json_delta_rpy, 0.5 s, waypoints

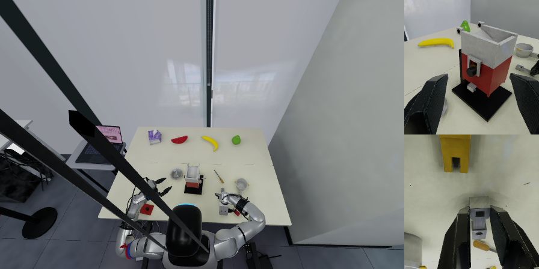R 273 -170 16, 34 -4 -94, 8 100 -1, 18. L 290 154 190, 63 -77 -11, -78 -63 1, 60. Camera -76 -66 1005, 67 3 -74, 1 -100 -3

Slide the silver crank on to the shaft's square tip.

{"right": {"position": {"x": 0.5, "y": 1.0, "z": 30.6}, "rotation": {"roll": -0.1, "pitch": 0.1, "yaw": -0.3}, "grip": 0.00}, "left": {"position": {"x": 0.4, "y": -0.1, "z": -0.1}, "rotation": {"roll": 0.0, "pitch": 0.2, "yaw": 0.0}, "grip": 0.74}}
